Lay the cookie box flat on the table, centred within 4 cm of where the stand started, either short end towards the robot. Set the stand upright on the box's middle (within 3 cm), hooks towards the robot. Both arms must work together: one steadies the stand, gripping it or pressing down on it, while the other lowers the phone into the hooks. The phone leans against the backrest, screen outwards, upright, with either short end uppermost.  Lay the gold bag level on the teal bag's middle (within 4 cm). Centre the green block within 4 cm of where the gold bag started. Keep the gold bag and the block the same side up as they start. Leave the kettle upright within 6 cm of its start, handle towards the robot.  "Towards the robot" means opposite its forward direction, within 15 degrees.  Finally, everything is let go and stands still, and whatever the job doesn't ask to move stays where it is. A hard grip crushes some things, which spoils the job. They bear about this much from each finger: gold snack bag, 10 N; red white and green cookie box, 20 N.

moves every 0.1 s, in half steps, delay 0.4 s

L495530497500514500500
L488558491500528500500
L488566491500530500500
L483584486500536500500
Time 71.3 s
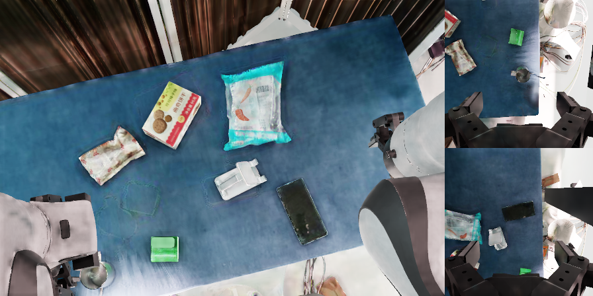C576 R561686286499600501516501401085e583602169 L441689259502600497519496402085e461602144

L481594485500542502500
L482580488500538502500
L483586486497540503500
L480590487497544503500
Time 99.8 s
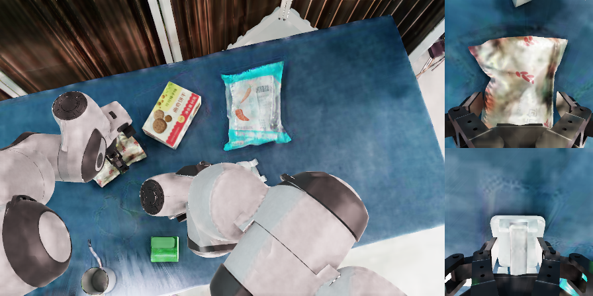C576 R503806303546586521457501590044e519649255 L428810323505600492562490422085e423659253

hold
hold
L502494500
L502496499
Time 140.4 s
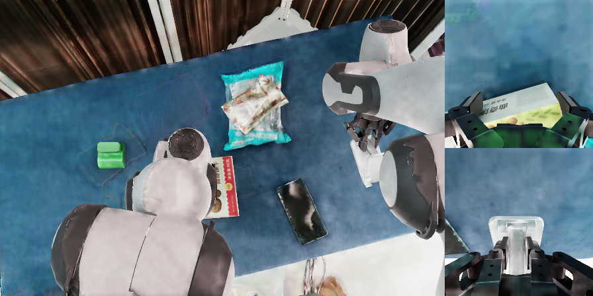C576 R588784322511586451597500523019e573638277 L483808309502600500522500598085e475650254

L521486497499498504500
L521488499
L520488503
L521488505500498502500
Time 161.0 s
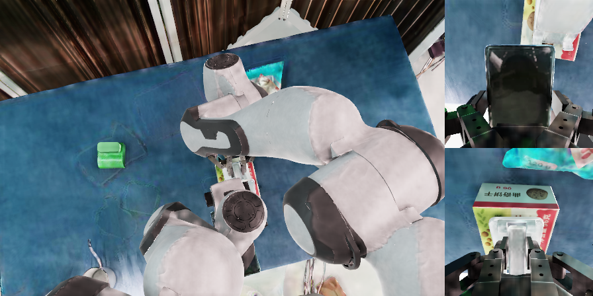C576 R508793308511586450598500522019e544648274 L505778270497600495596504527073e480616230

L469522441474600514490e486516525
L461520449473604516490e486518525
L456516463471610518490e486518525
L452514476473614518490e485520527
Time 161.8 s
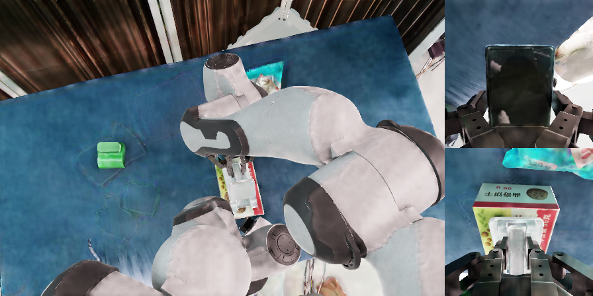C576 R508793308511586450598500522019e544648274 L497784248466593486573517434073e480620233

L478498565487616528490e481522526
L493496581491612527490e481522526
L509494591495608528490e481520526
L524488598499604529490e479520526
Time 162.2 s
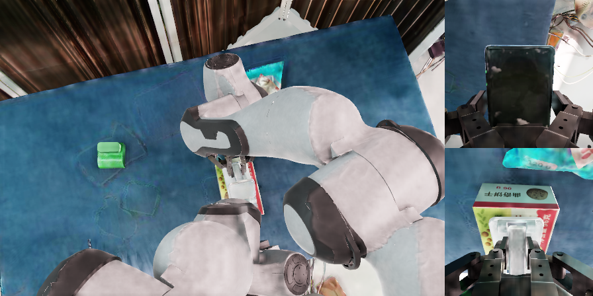C576 R508793308511586450598500522019e544648274 L489785249449586502521514403073e480622236

L539484602504600528490e480520524
L552480601506594526490e478518523
L563476597510586525490e478518522
L570472593513578524490e478516522
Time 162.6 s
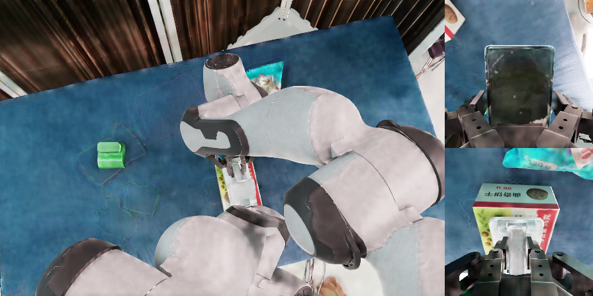C576 R508793308511586450598500522019e544648274 L487783260445578531463510408073e479624238

L574468584515570522490e479516520
L576468576518564521490e479514518
L573468565517556516490e479514518
L567470555515548514490e480512516
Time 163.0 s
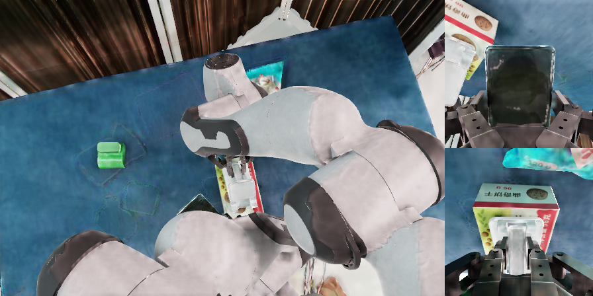C576 R508793308511586450598500522019e544648274 L492780273454569556427507432073e478626240

L557472545514540512490e480510516
L547478536512530509490e480510514
L533484524507522506490e483508512
L523492516503514503490e483508510
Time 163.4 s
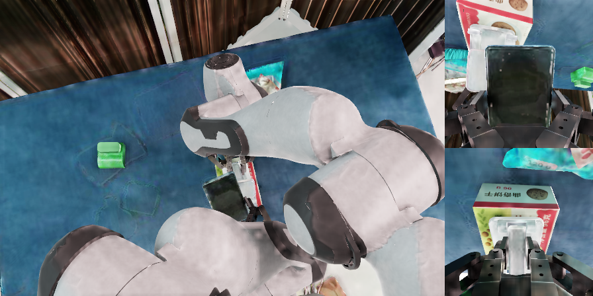C576 R508793308511586450598500522019e544648274 L504774286471557577407503463073e477628242

L514496510501510502490
L510498509501508502490
L508498508500508502490
L509500506500508502490
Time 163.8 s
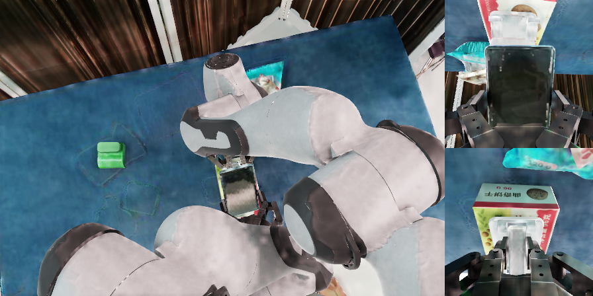C576 R508793308511586450598500522019e544648274 L510771290479552583403501474073e476628242

L509500506500508502490
L505500505
hold
hold
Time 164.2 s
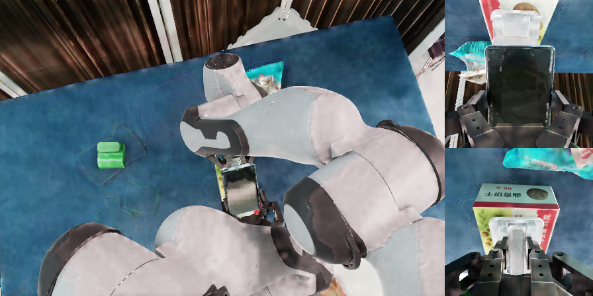C576 R508793308511586450598500522019e544648274 L510771291480551583403500476073e476628243

hold
hold
hold
hold
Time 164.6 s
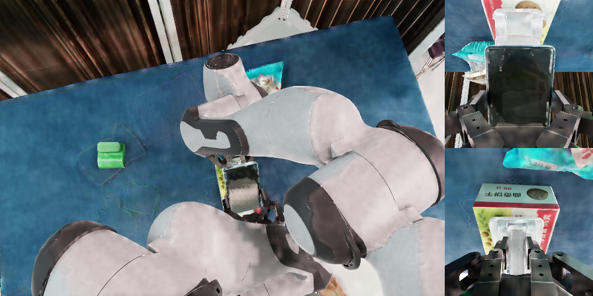C576 R508793308511586450598500522019e544648274 L511771292482551584402500479073e474629244

hold
hold
L498506508
L496512516
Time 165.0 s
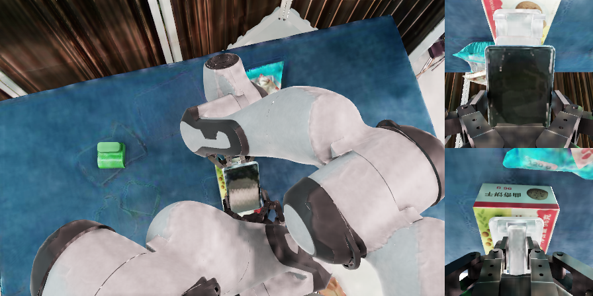C576 R508793308511586450598500522019e544648274 L511771292482551584402500479073e474629244

L497520522
L493526527
L493530529
L493532529498498500490
L496530526
L497526520
L498524516494500499490
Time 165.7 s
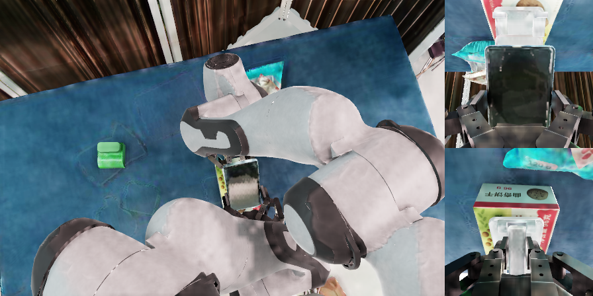C576 R508793308511586450598500522019e544648274 L511772294482551584402500480073e474631245

L499522514
L498518510
L498512508
L500516502
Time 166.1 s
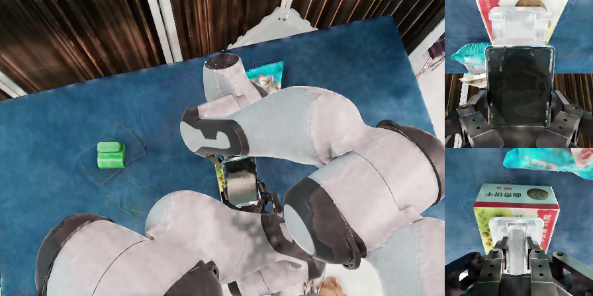C576 R508793308511586450598500522019e544648274 L510775297482551584402500479073e474634247

L500520498
L500518498
L500522498
L500522498
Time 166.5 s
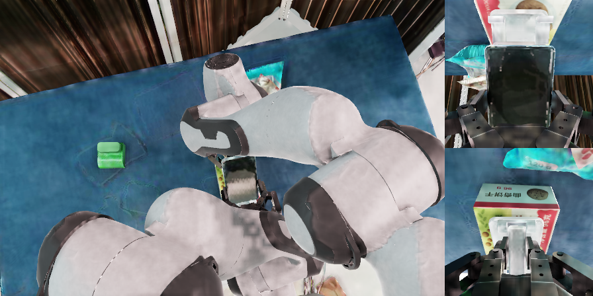C576 R508793308511586450598500522019e544648274 L510777298482551584402500479073e473635248

L500520500
L500520498
L500520498
L500516498
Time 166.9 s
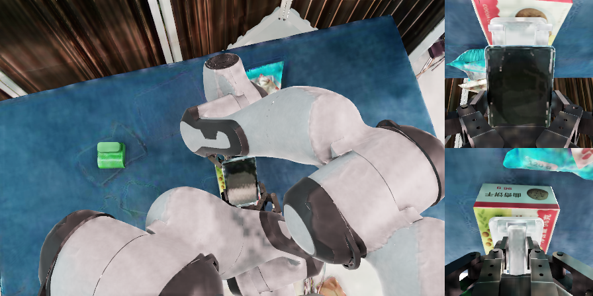C576 R508793308511586450598500522019e544648274 L510779297482552583402499479073e474636249

L502512500
L501508502
L501506502
L501504502
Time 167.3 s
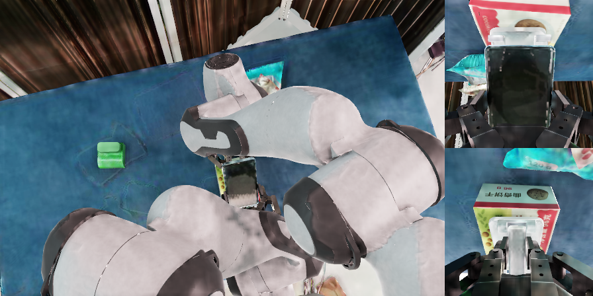C576 R508793308511586450598500522019e544648274 L511781296482553583402499479073e474638250

L501504502
L501504502
L501504502
hold
hold
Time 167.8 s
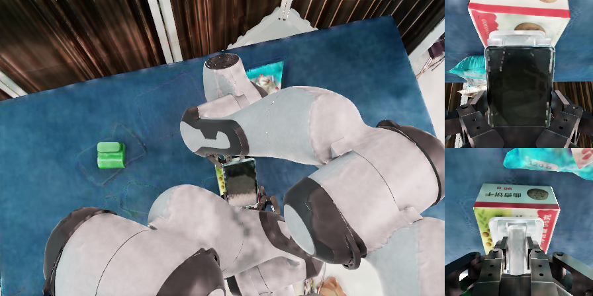C576 R508793308511586450598500522019e544648274 L510782296482553583402499479073e474639250

hold
hold
hold
hold
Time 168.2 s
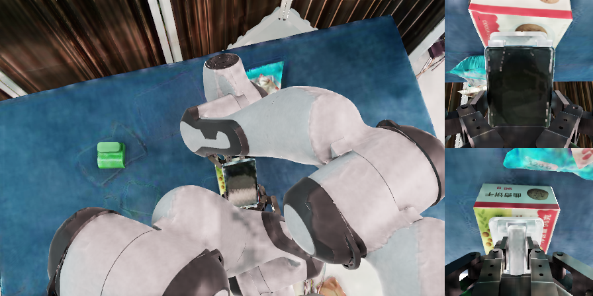C576 R508793308511586450598500522019e544648274 L511783296482552583402499479073e475639250

L500500500498500500514
L500498500498500500512
L500498500498500500512
L498498500498500500507
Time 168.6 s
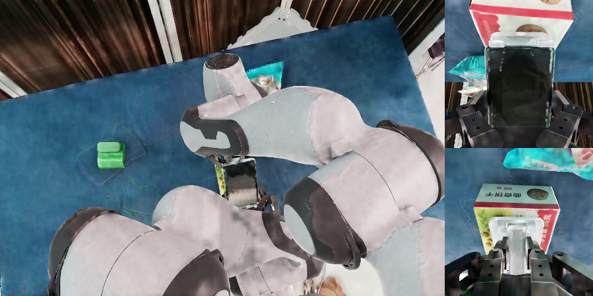C576 R508793308511586450598500522019e544648274 L511783296482553583402500479073e475639250

hold
L497498497
L497498497
L496498499
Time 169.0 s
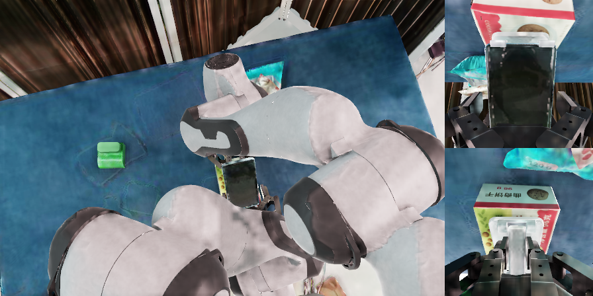C576 R508793308511586450598500522019e544648274 L511783296482553583402500479085e475639250

L496496499
L498496500
L499496498
L500496498
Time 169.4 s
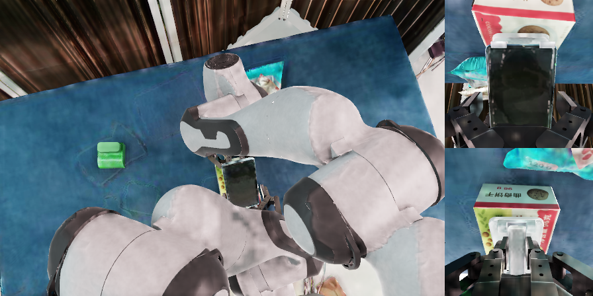C576 R508793309511586450598500522019e544648274 L511783296482553583402500479085e475639250

L500496498
R502502499500500500527 L504488484
R502502499500500500527 L505480470
R502502499500500500527 L509462455
R505498495499500498517 L509444445
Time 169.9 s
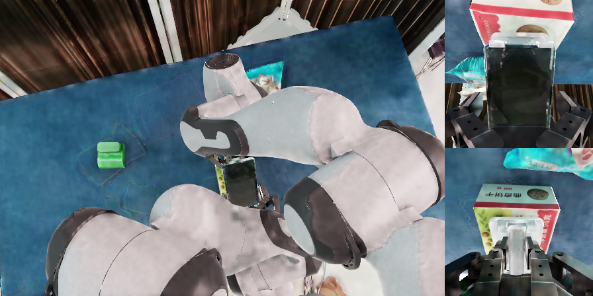C576 R508793309511586450598500522019e544648274 L511783296482554582402500478085e474639250

R505474512497498497506 L505426437
R503452530 L499414434503492503500
R503440540 L493430451503492503500
R504434542 L489452470503492503500
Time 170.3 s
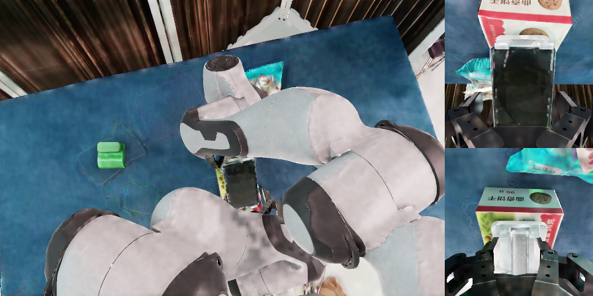C576 R507795309509587451598501521043e544649274 L513781293485555582402501481085e475637248

R507436539 L482476488503492503500
R512446528 L481492495501490502500
R514452518 L483500496501488502500
R518456512 L486502497502490500500
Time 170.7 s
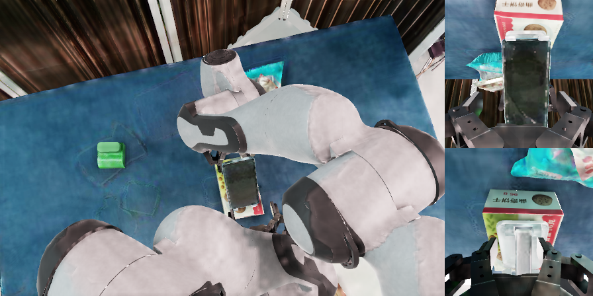C576 R506792311509587451598501521046e544649274 L516772284486555583402501483085e475629243

R518456511 L492502498502492500500
R518456512 L499502496
R518454512 L501502496
R518454512 L505502497
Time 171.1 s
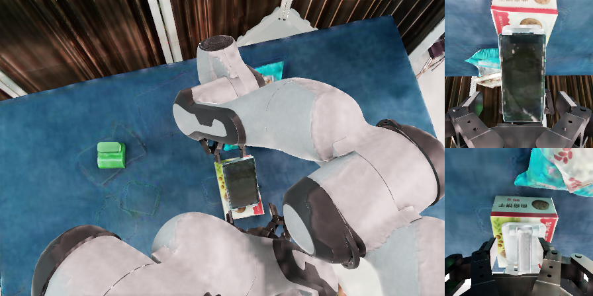C576 R504787316509587451598502521046e544649274 L514769284484554583402500482085e475626241

R520454513 L505504497
R520460509 L505504497
R521464505 L502506499
R522470501 L502506500
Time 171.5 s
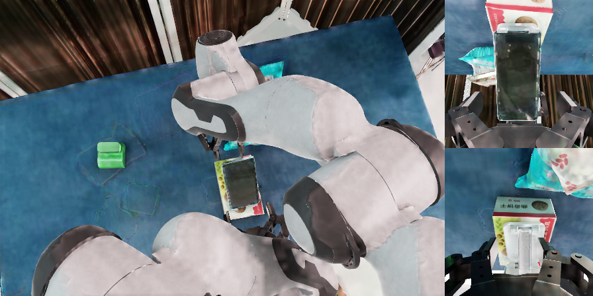C576 R503785318509587451598502521046e544648274 L513769284482553583402500479085e475626241

R523472499 L500504500
R523472497
R519474498
R515480499 L501500504
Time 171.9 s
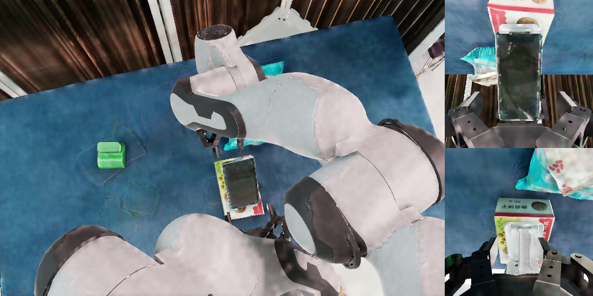C576 R503783320509587451598502521046e544648274 L513769283482553583402500479085e476627241

R511488498 L501500504
R508498494 L501500504
R504504493
R501506494
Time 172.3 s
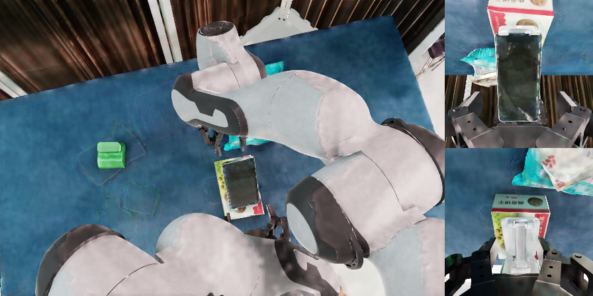C576 R505781320510586450598501521046e545647274 L513769283482553583402500479085e476627242

R499504498
R496502501
R495502503
R495502505
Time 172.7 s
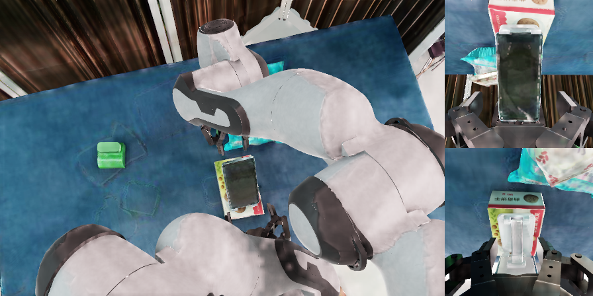C576 R506779319511586450598500522046e545646273 L513769283482553583402500479085e476627242

R495502503
R496500501
R498500501
hold
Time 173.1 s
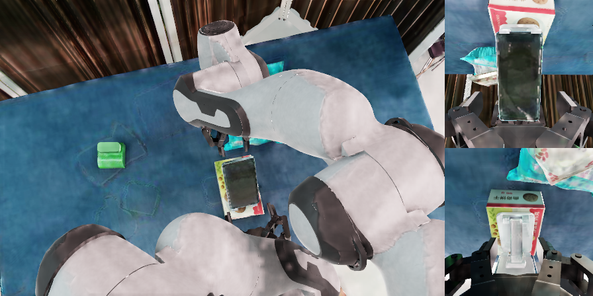C576 R506780319511586450598500522046e545646273 L513769283482553583402500479085e476627242

hold
hold
hold
hold
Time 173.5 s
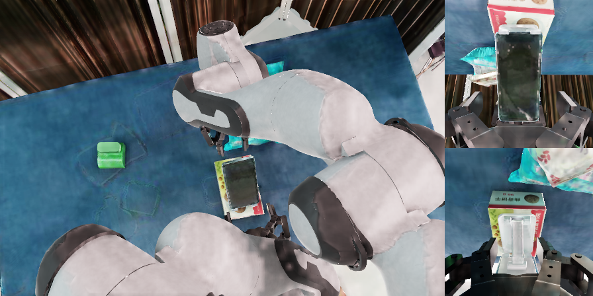C576 R506780319511586450598500522046e545646273 L513769283482553583402500479085e476627242

hold
hold
hold
hold
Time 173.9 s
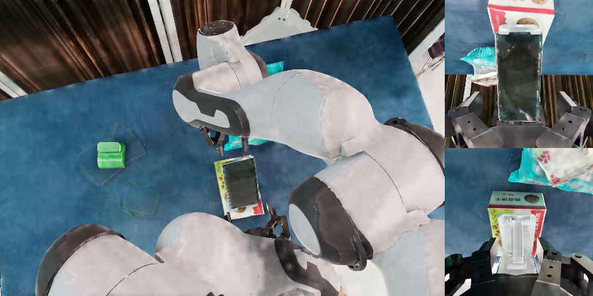C576 R506780319511586450598500522046e545646273 L513769283482553583402500479085e476627242

hold
hold
hold
hold
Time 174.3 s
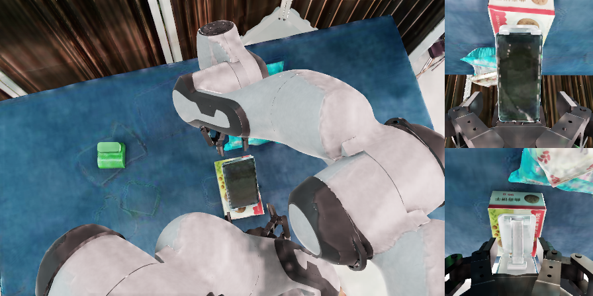C576 R506780319511586450598500522046e545646273 L513769283482553583402500479085e476627242

done
